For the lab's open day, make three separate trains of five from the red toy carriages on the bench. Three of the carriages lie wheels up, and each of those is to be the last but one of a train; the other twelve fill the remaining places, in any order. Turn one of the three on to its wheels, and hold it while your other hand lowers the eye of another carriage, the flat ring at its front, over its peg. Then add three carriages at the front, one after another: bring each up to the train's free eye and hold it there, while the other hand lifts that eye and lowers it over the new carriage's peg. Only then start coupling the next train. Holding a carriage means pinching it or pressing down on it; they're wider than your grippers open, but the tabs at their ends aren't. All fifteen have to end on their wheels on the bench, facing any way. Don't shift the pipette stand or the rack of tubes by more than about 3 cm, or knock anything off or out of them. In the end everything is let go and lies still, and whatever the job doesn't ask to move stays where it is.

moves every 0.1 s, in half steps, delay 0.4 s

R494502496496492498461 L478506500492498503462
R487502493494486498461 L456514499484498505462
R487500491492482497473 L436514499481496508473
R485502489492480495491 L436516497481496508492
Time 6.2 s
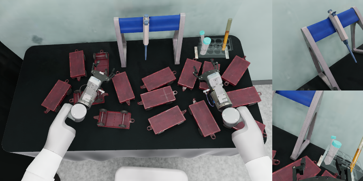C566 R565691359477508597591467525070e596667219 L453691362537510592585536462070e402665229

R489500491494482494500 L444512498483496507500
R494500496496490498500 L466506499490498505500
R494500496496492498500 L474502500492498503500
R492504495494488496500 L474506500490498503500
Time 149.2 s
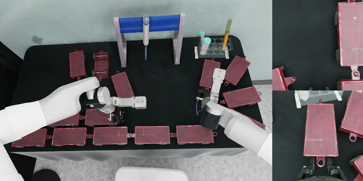C566 R571715336522571567595500468025e611641240 L469714306523597500499500400026e395616268

R500502500500500500483 L500500500500500500483
R500478500
R500456500
R498432502502496500490
R494418504502492500490
R496436504502494500490
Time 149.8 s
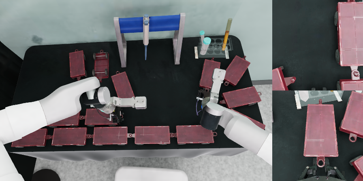C566 R571715336522571567595500468018e611641240 L469714306523597500499500400018e395616268

R484462501504482500490
R473486488502468500490
R471492482502464500490
R473492482502464500490
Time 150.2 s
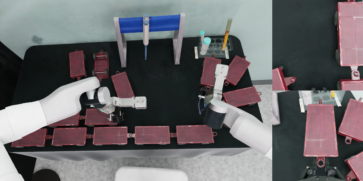C566 R570704335520572567596500472018e614637239 L469714306523597500499500400018e395616268

R471492484502464500490
R471494484502466498490
R471494484502464498490
R469494482502464500490
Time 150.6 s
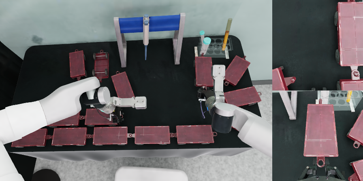C566 R564702332504571570600501494018e618632235 L469714306523597500499500400018e395616268

R473492484502466500490
R471494484500464498490
R471494486502464498490
R473494488502466500490
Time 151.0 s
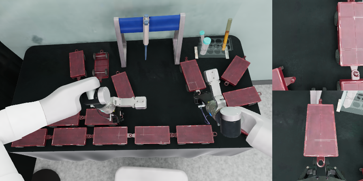C566 R557702328485571569598501521018e621628231 L469714306523597500499500400018e395616268

R473494484502466500490
R473494486502466498490
R473494486502464498490
R471494488502464500490
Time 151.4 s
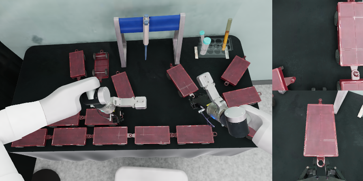C566 R549701324467571562589501546018e622626230 L469714306523597500499500400018e395616268

R469494488502464500490
R467494489502464500490
R467492489502464500490
R467492489502466502490
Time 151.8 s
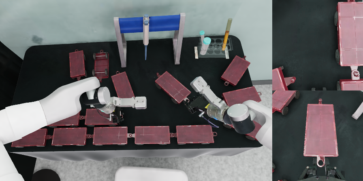C566 R543701319452571551573501568018e622624230 L469714306523597500499500400018e395616268

R467494489504466502490e489512519
R467496489504464500490e486514523
R465494489502464500490
R465492489502464500490
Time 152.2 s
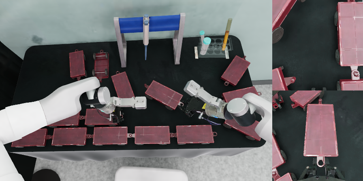C566 R536701315440571536553501585018e621624234 L469714306523597500499500400018e395616268

R465492489502464502490
R465494487502464502490
R467522491502470500490
R467550495502476500490
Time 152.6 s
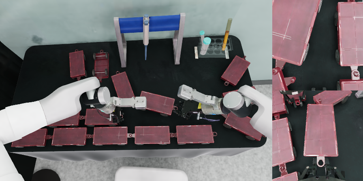C566 R529701311433571519528501596018e618626239 L469714306523597500499500400018e395616268

R480538496500486500490
R488536499
R492542505
R492538499
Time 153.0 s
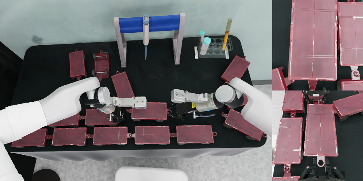C566 R523704308429571503505500600018e614628246 L469714306523597500499500400018e395616268

R494522500
R494506504 L500488500500500494490
R498502504 L500478500501500486490
L502472500501500486490
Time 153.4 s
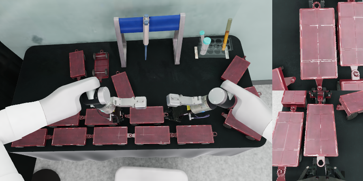C566 R521713307430571500501501600018e610632249 L469714306523597500499500400018e394615267

L504472498499500490490
L514480499
L518490501
L520496498
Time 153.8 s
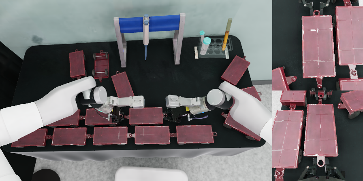C566 R520714307429571500501501600018e609633249 L469712306528596500499500400018e392615266

L514498499
L514500499
L516502499
L518502499
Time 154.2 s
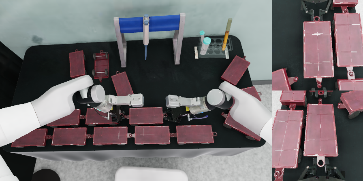C566 R520714307429571500501501600018e609633249 L471709306531595500499500400018e391614265

L510504499
L504506500
L502504500
hold
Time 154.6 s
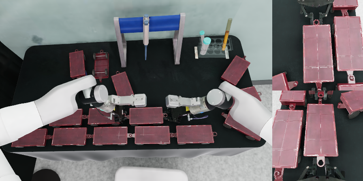C566 R520714307429571500501500600018e609633250 L474709306531595500499500400018e393615266

hold
hold
hold
hold
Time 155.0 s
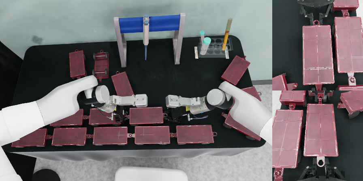C566 R520714307429571500501500600018e609633250 L475710306531595500499500400018e393616266

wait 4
L500506498
L502512498
L502514498
L500514498
L500516498
L498518496
L498512496
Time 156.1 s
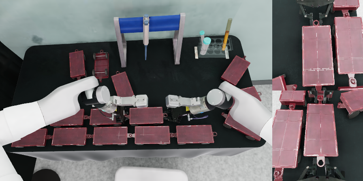C566 R520714307429571500501500600018e609633250 L475711306531595500499500400018e394616267

L498506496
hold
hold
R498500498500500500514 L500502498500500500514
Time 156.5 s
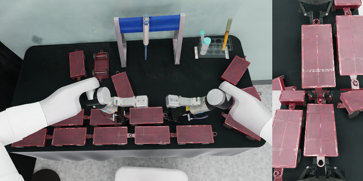C566 R520715307429571500501500600018e609633250 L475714306531595500499500400018e394617267

R498500498500500500514 L500500500500500500514
R500500498500500500512 L500500500500500500513
hold
R506478500 L500476502
R512456499 L500452502
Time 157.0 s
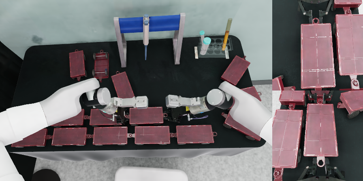C566 R520715307429571500501500600023e609633249 L475714306531595500499500400023e394617267

R536452497502504500500 L501452508502510504500
R558462491502506500500 L501468512503520508500
R553476490 L503482512501520508500
R553486490500506502500 L501490514503518508500
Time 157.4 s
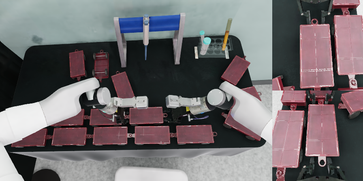C566 R520712307430571500501501600030e610632248 L475712305531595499498500400031e394616267

R561492485500506502500 L501496514503520508500
R575500482500508500500 L501498512503522508500
R545500486 L501498512502514506500
R545502486500506500500 L501500510502514506500
